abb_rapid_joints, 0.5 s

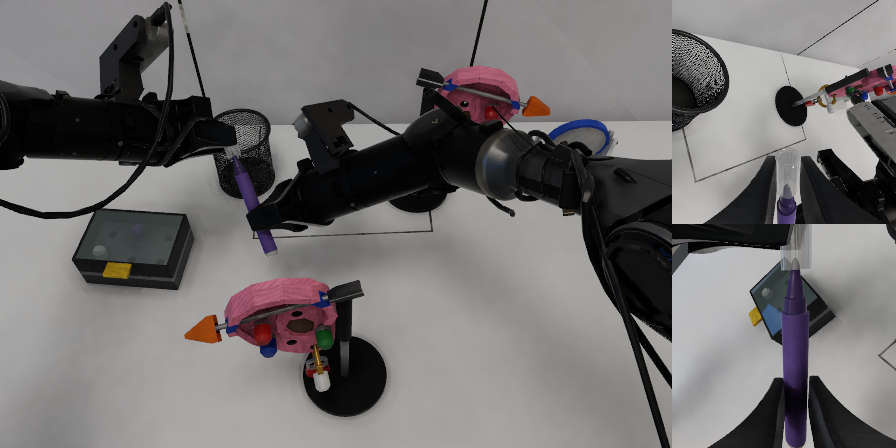R joints 29 131 -93 73 46 -64, 407 87 127, 10 83 -55, 72 -44 -54, 14. L joints -1 109 -75 -73 45 51, 468 132 191, 48 -70 -53, -28 -70 66, 15. Camera 2 0 623, 62 0 -78, -1 -100 -1
T_ROB_R: MoveAbsJ [29.2,130.6,-93.2,73.0,46.1,-64.2], vmax, fine, tool0;
T_ROB_R: g_MoveTo 14.2;
T_ROB_L: MoveAbsJ [-1.3,109.1,-74.7,-73.4,44.8,51.3], vmax, fine, tool0;
T_ROB_L: g_MoveTo 14.6;

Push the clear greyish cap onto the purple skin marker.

T_ROB_R: g_MoveTo 0.0;
T_ROB_L: MoveAbsJ [-1.9,108.8,-72.6,-74.9,44.1,53.3], vmax, fine, tool0;
T_ROB_L: g_MoveTo 0.0;
